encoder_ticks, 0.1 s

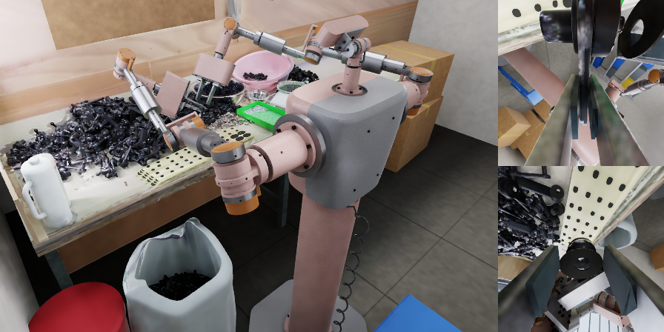R joints 5 107 40 -18 86 92 100, 558 100 212, -11 56 -82, -91 -39 -15, 38. L joints -159 -102 82 -51 -64 132 -48, 513 143 203, -52 -71 -47, 20 -64 74, 6. Camera -487 752 740, 63 -53 -56, -64 -77 0
2101,3268,2503,1848,3024,3090,3189,38,240,888,2983,1472,1324,3548,1504,6

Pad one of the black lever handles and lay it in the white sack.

2097,3275,2503,1853,3021,3085,3186,36,239,888,2984,1476,1324,3547,1506,0
